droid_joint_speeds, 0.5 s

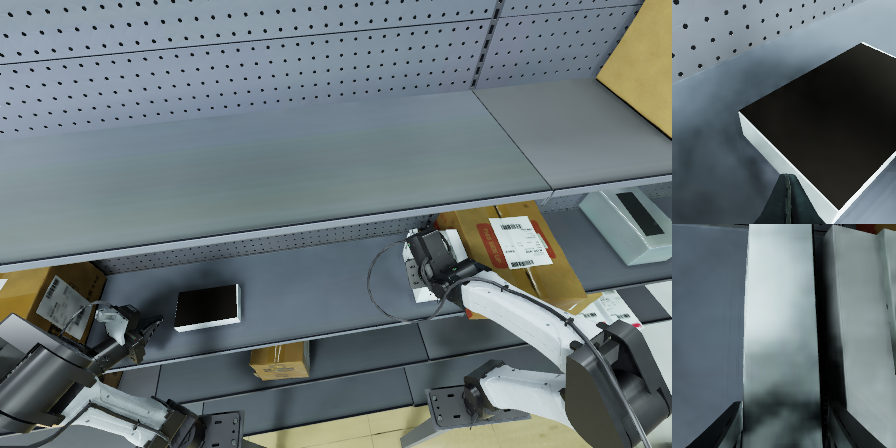R joints 22 70 39 -25 22 11, 301 -254 103, 62 -15 -77, 0 -98 19, 39. L joints 59 100 42 -43 67 102, 246 416 65, 75 -54 -39, -59 -81 0, 0. Camera -96 -7 807, 62 -4 -78, -10 -99 -2

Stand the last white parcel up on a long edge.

[0.42, 0.05, 0.24, -0.14, 0.34, 0.27, 0.59, 0.00, 0.00, 0.00, 0.00, 0.00, 0.00, 1.00]
